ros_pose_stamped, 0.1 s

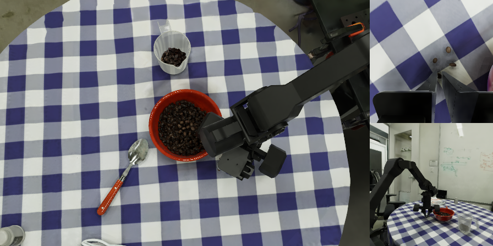R 436 72 16, 19 17 -97, 67 -75 0, 5. Camera 580 165 903, -7 -22 -97, -95 32 0
pose: {position: {x: 0.4358, y: 0.0720, z: 0.0156}, orientation: {x: -0.926, y: -0.354, z: -0.121, w: 0.045}}
gripper: {position: 0.0052}

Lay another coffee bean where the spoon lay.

pose: {position: {x: 0.4359, y: 0.0721, z: 0.0156}, orientation: {x: -0.926, y: -0.354, z: -0.121, w: 0.045}}
gripper: {position: 0.0184}
